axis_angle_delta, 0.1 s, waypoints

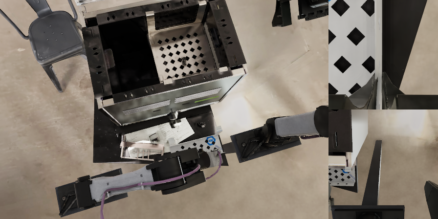R 275 -353 579, 46 1 -89, 0 -100 -1, 87. L -12 -92 35, -1 -62 -78, -100 3 -1, 3. Camera 22 53 1121, 20 -6 -98, -28 -96 0

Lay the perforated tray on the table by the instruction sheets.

right position: 0.0 0.0 0.0
left position: 0.0 0.0 -0.5; rotation: -0.22 0.15 -0.96 0.9; gripper: 0.0
